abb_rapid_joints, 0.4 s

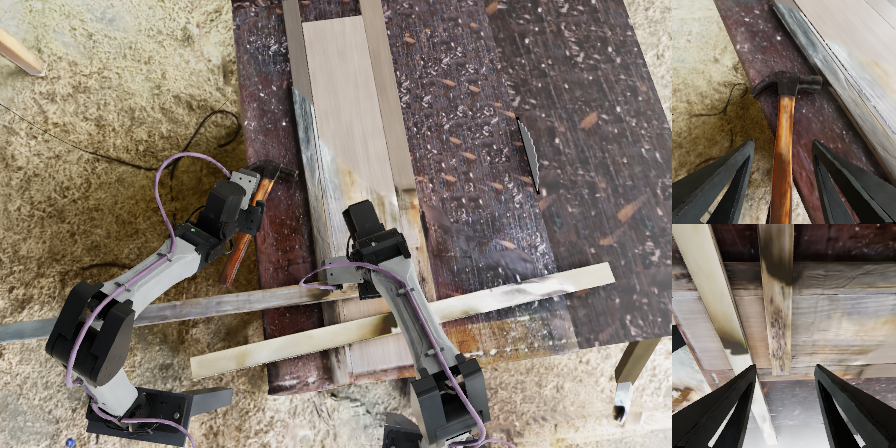R joints 28 111 92 -68 0 -78, 331 -133 128, 4 1 -100, 96 27 4, 58. L joints -21 112 67 -5 -7 -8, 467 155 82, 65 -12 -75, -18 -98 0, 57. Camera 137 -98 1137, 28 5 -96, 14 -99 -1
T_ROB_R: MoveAbsJ [28.2,111.3,91.5,-68.1,0.4,-77.5], vmax, fine, tool0;
T_ROB_R: g_MoveTo 58.3;
T_ROB_L: MoveAbsJ [-20.9,111.9,67.3,-4.8,-7.0,-8.0], vmax, fine, tool0;
T_ROB_L: g_MoveTo 56.8;

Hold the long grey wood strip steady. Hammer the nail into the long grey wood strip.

T_ROB_R: MoveAbsJ [28.1,112.2,92.3,-70.6,0.1,-78.3], vmax, fine, tool0;
T_ROB_R: g_MoveTo 58.1;
T_ROB_L: MoveAbsJ [-21.4,112.6,68.7,-4.0,-7.6,-8.1], vmax, fine, tool0;
T_ROB_L: g_MoveTo 55.5;
